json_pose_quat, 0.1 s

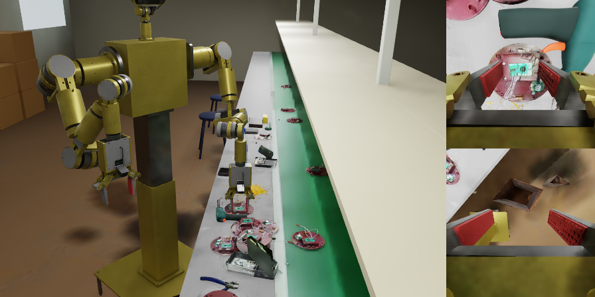R 417 -434 272, 1 -1 -100, -1 -100 1, 83. L 424 125 26, 0 0 -100, -68 -73 0, 56. Base. Camera 1443 -1013 855, -66 67 -34, 71 70 0
{"right": {"position": [0.417, -0.434, 0.272], "rotation": [0.005, 1.000, -0.003, 0.005], "gripper": 0.083}, "left": {"position": [0.424, 0.125, 0.026], "rotation": [0.001, 0.930, -0.367, 0.000], "gripper": 0.056}, "base": [0.000, 0.000, 0.000]}

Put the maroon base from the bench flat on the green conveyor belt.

{"left": {"position": [0.425, 0.132, 0.031], "rotation": [0.001, 0.930, -0.368, 0.000], "gripper": 0.035}, "base": [0.000, 0.000, 0.001]}
